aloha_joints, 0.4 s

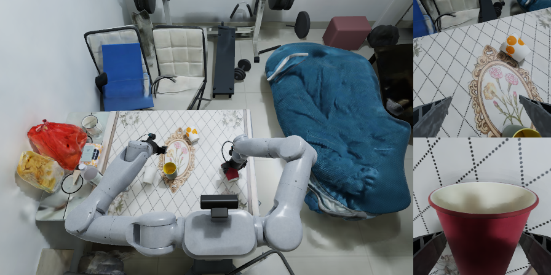R joints 8 -67 -53 -86 148 39 -15, 372 -99 39, -15 16 -98, 32 -93 -20, 76. L joints 69 -16 -60 -112 -90 51 20, 456 289 194, 55 -16 -82, -28 -96 0, 83. Camera -103 35 1315, 48 0 -88, -1 -100 -1
[1.199, -0.274, -1.044, -1.958, -1.566, 0.897, 0.351, 1.00, 0.134, -1.165, -0.925, -1.496, 2.589, 0.685, -0.259, 0.92]

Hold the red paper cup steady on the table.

[1.199, -0.274, -1.044, -1.958, -1.566, 0.897, 0.351, 1.00, 0.266, -1.124, -0.923, -1.600, 2.665, 0.729, -0.316, 0.84]
